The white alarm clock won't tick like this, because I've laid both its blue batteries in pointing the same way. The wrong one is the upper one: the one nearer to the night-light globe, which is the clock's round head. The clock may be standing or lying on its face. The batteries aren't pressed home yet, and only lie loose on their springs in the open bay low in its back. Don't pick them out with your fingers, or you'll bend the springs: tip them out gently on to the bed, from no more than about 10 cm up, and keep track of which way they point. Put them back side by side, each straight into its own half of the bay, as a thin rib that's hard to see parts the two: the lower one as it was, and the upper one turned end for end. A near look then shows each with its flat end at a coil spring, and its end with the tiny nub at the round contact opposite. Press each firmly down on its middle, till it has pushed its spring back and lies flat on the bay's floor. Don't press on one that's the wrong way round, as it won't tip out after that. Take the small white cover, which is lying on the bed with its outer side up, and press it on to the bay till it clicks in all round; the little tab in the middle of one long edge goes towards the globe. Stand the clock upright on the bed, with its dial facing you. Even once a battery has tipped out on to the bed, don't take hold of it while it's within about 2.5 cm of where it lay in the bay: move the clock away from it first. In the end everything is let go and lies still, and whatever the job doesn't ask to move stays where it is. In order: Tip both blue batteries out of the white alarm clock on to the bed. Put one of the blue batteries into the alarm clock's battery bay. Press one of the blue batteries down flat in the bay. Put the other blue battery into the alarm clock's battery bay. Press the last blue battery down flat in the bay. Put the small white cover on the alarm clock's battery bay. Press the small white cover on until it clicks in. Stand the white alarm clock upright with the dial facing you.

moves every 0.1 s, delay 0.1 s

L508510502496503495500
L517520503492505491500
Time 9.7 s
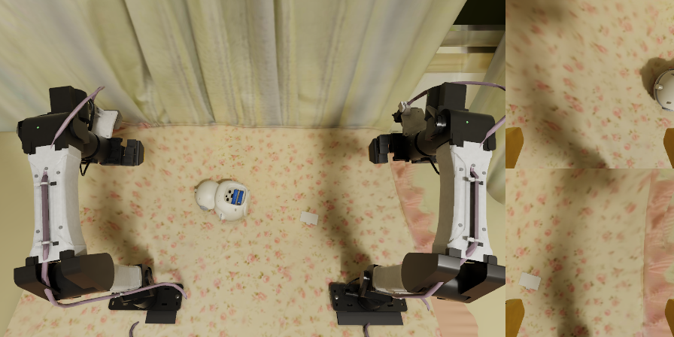C556 R588649364498589546600500503094 L414649365501587549600501496094

L525530505488508486500
L532534506487510482500
L535534506487510480500
L537533505487511479500
L538532504487511479500
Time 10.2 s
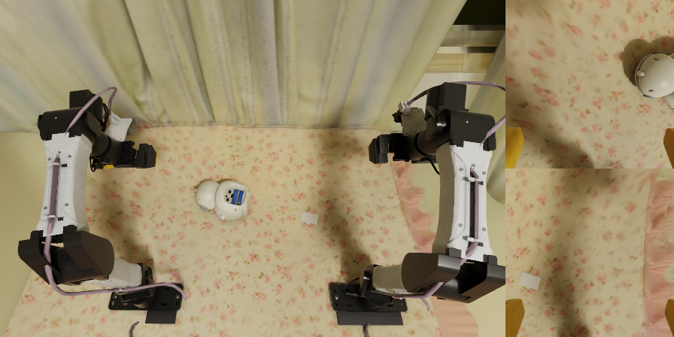C556 R588649364498589546600500503094 L423663367520593531598482490094

L538532504487511479500
L538531504488511479500
L538530504488511478500
L538529505488511478500
L538529506489511478500
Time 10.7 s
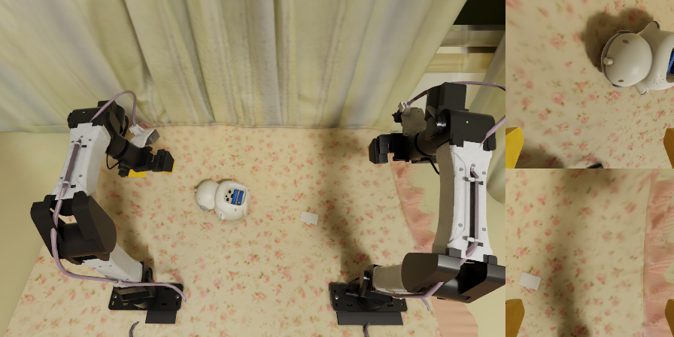C556 R588649364498589546600500503094 L433676369541591510591460486094

L538529506489510478500
L537528506489510478500
L528517504493507483500
L524515505495505484500
L520513505497504485500
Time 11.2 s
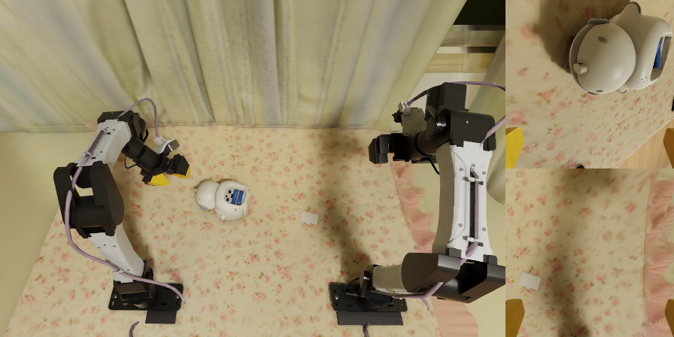C556 R588649364498589546600500503094 L444689371560580490578439485094

L520516505496504485500
L517514503497503487500
L513511503499501489500
L510508504500500490500
L508508504500500491500
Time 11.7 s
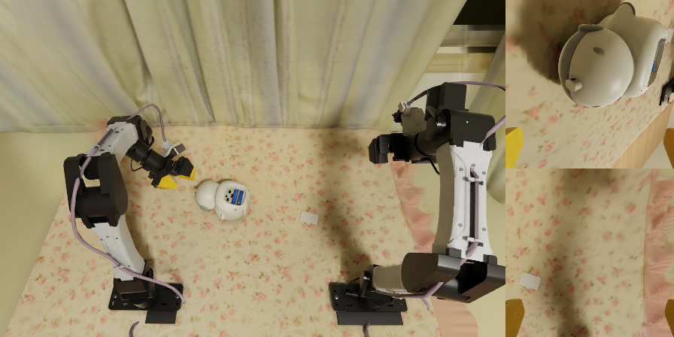C556 R588649364498589546600500503094 L447695372567573485572432486094

L507509504500499492500
L506508504500499492500
L505507503499498492500
L505508503499498492500
L504506503500498493500
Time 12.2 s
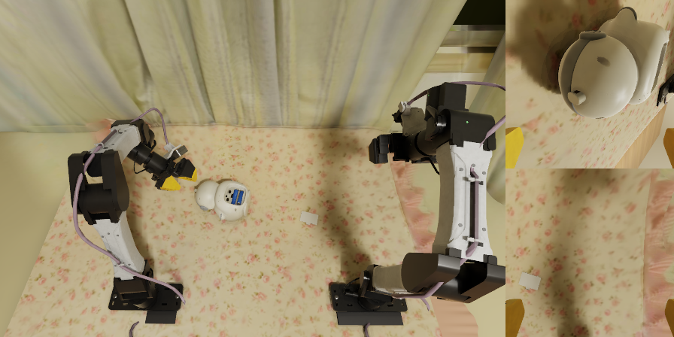C556 R588649364498589546600500503094 L448699373570569484568428486094

L503503502500499494500
L503500502500499495500
L503500502500499495500
L503500502500499495500
L503500502500498495500
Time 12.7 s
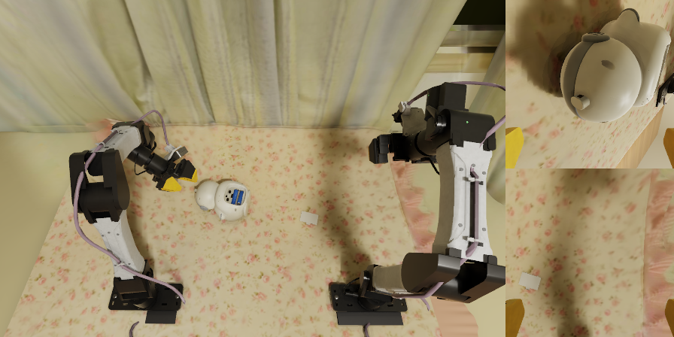C556 R588649364498589546600500503094 L448700373571569485567427486094

L503500503500498495500
L503499502500498496500
L503499501500498496500
L503499501500498496500
L503499501500498496500
L503499502500498496500
L503499502500498496500
L503499501499499496500
L502499501499499496500
L502499501500499497500
L502499502500499497500
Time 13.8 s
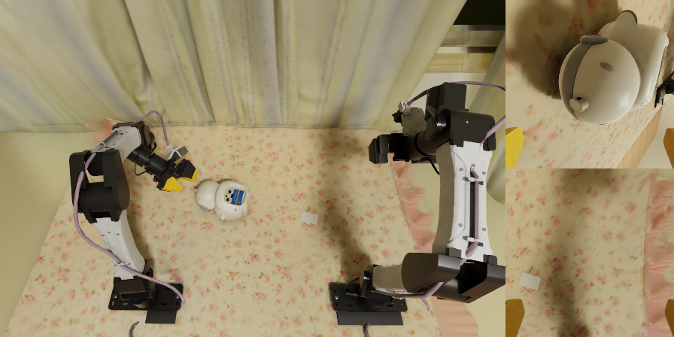C556 R588649364498589546600500503094 L449700374572568485566426486094

L502499502500499497500
L511496496502499501500
L519493491503499505500
L519500492502498502500
L515507497501497499500
L507509499499497497500
L510508496498497497500
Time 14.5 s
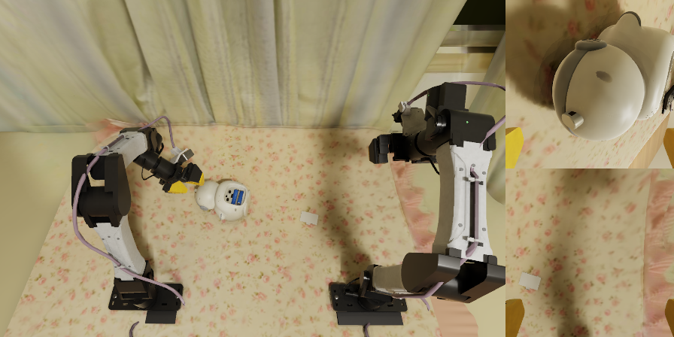C556 R588649364498589546600500503094 L453703373570570488569429484094

L515508497499498497500
L514505496498499497500
L515503496498499497500
L514503498499499497500
L515504496499499497500
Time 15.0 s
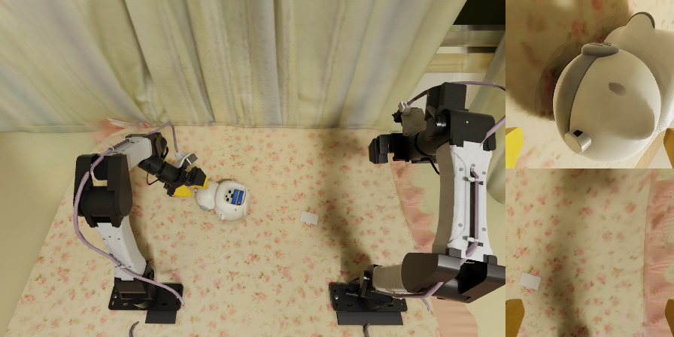C556 R588649364498589546600500503094 L456708372570570489569429485094

L512501496498499497500
L510500497498499497500
L510500498
L512502497
L512504496
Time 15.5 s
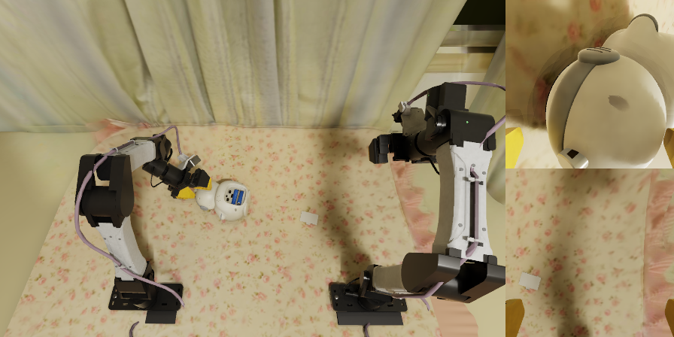C556 R588649364498589546600500503094 L459709372571569490568428486094

L511504495
L507502496
L505501496
L504501497
L503501497
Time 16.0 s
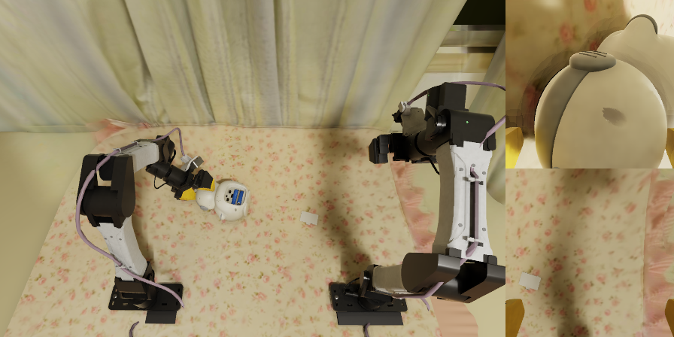C556 R588649364498589546600500503094 L461710371572568489567427487094

L503501497
L503501497
L503501497
L503501497
L503500497
L502500498
hold
L500499502
hold
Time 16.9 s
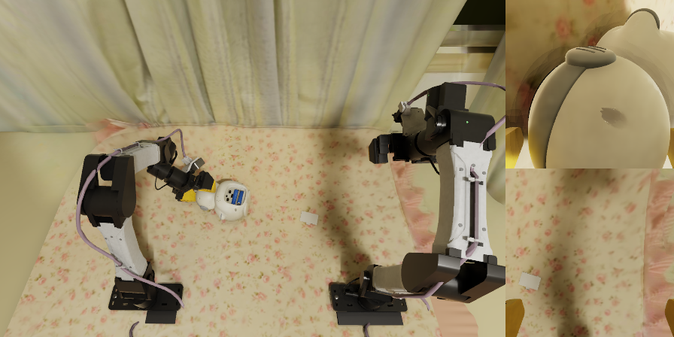C556 R588649364498589546600500503094 L462711370572568488567427488094

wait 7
L500499501501500500460
L500499501501500500460
L497501501501500502460
L497501501501500502460
L497500501501500502460
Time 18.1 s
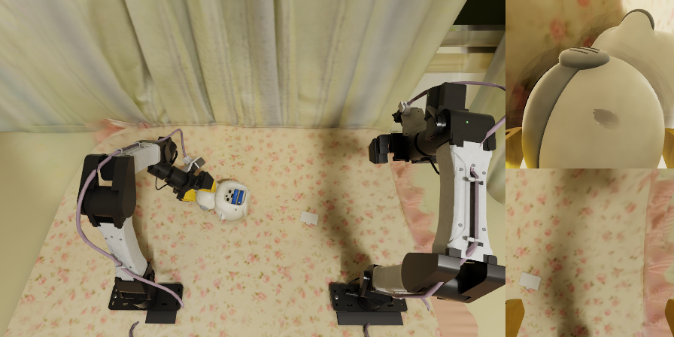C556 R588649364498589546600500503094 L462710370573567488566426488087

L497488503503502503490
L496475504504504505490
L494467511510509509490
L495462517517513509490
L496458521522516508490
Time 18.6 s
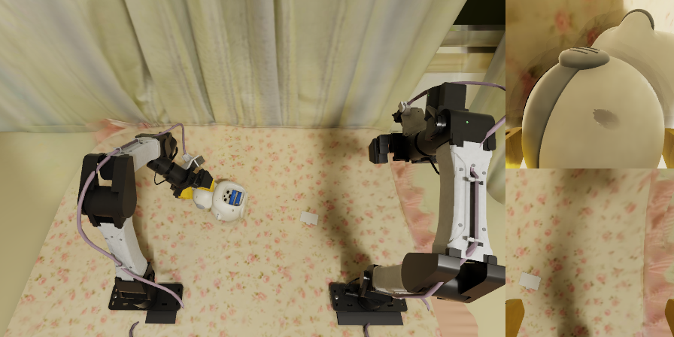C556 R588649364498589546600500503094 L460707371566574485572432484087

L497456520523517507490
L498456519523518507490
L498456518522519507490
L498458517522519508490
L497461517522519508490
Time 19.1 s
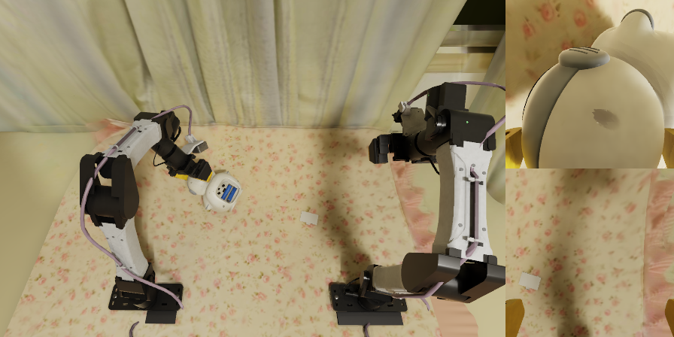C556 R588649364498589546600500503094 L458697377550586489575450456087

L496465516521519509490
L496466516520518509490
L496468516520518509490
L495470516520519509490
L495472515519519510490
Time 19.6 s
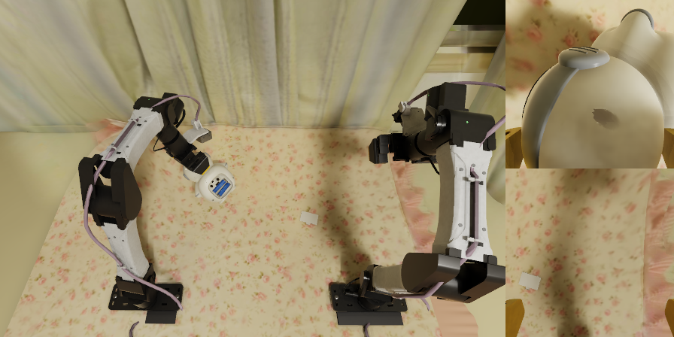C556 R588649364498589546600500503094 L456688383535594499567474431087

L494472515519519511490
L495473514519519511490
L494473515519519511490
L493473516520519511490
L493471518522519511490
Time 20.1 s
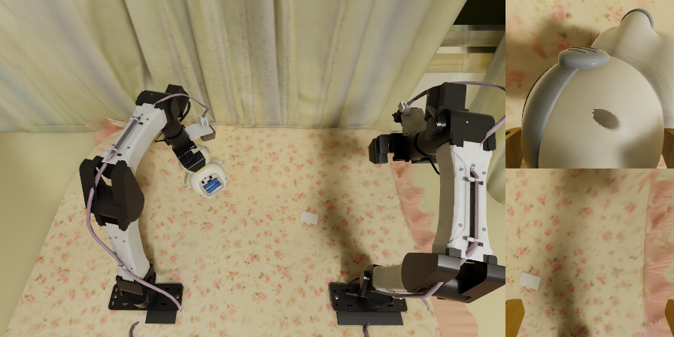C556 R588649364498589546600500503094 L454685388521597509552497414087

L493471517522518512490
L492471514522518512490
L491475511521518513490
L490482509519518514490
L489487508518518515490
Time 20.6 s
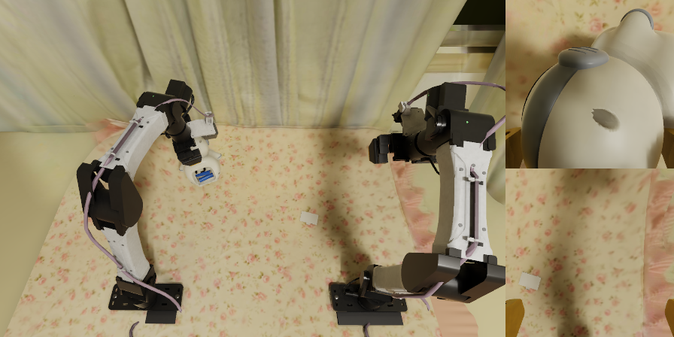C556 R588649364498589546600500503094 L453681396511594532527528408087

L489490509518518515490
L489490508518518515490
L489488508519517514490
L490487504522513512490
L492486500525509509490
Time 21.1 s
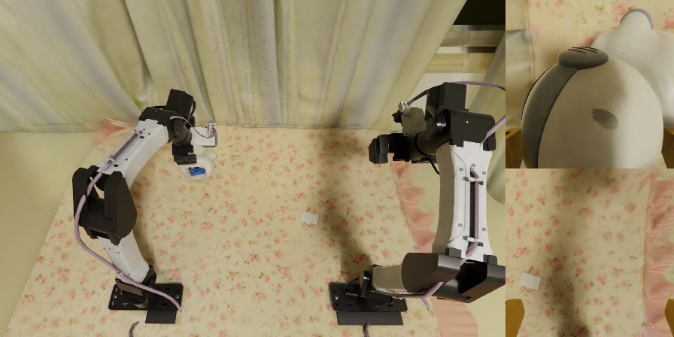C556 R588649364498589546600500503094 L451686401506587548504548412087

L493485495526505506490
L494485494526502504490
L493485494526500503490
L493485495526499502490
L493486495525498502490
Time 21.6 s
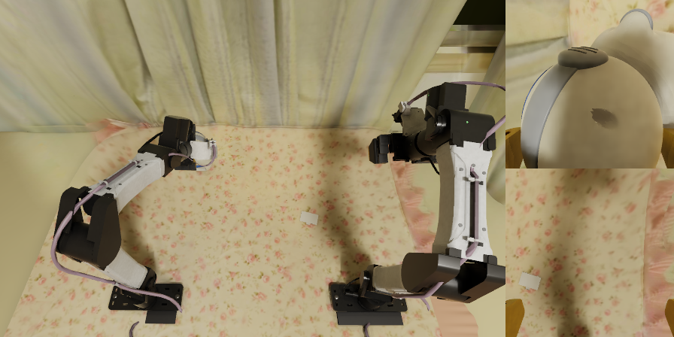C556 R588649364498589546600500503094 L451687401508566575497575434087

L493487496526498502490
L493488496525498502490
L493491496524497502490
L493491496517497502490
L494491498509497502490
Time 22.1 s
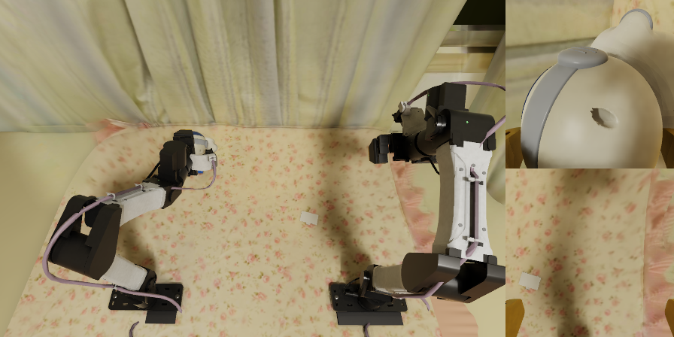C556 R588649364498589546600500503094 L450687400509534594498594466087

L494493500503497502490
L496490502503498501490
L497489502504498501490
L497489502504498501490
L497490502503498501490
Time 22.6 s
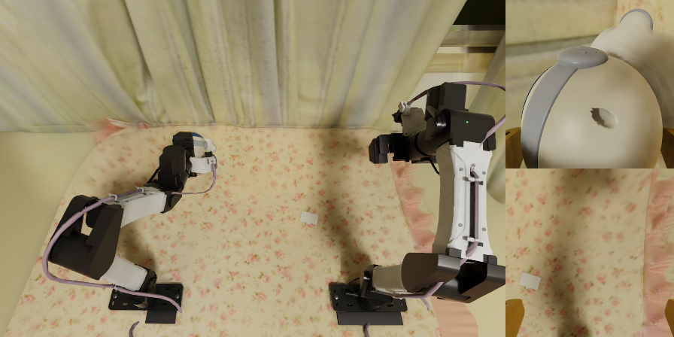C556 R588649364498589546600500503094 L450688400508535593497594465087

L497489502504498500490
L497489502504498500490
L497490502503498500490
L497490502503498500490
L497490502503498500490
L497490502503498500490
L497490502503498500490
L497474502503498500490
L497459501503498500490
L501449498504494493490
L506442495505491485490
L509449492504487479490
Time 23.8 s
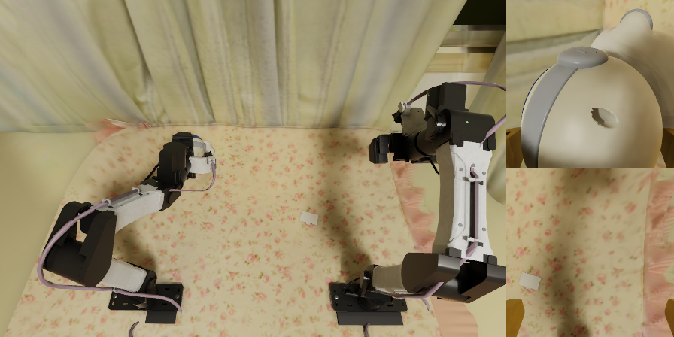C556 R588649364498589546600500503094 L450687397505542590496591458087

L508457491503485475490
L506463491502483474490
L504466490502481473490
L505466490502481472490
L506465490503480472490
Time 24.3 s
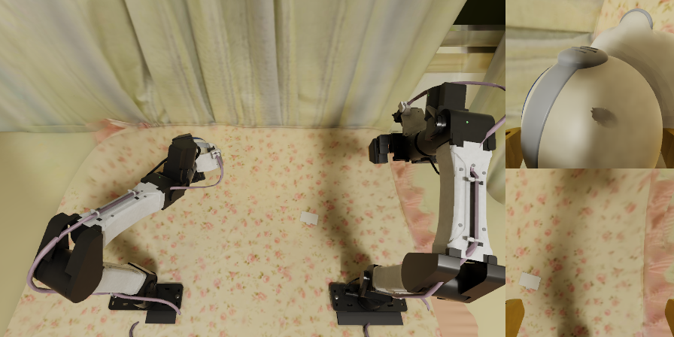C556 R588649364498589546600500503094 L455683390502551586523583450087

L506466491503480472490
L506467491503480472490
L506469490502480471490
L506469490502480471490
L507470490502480471490
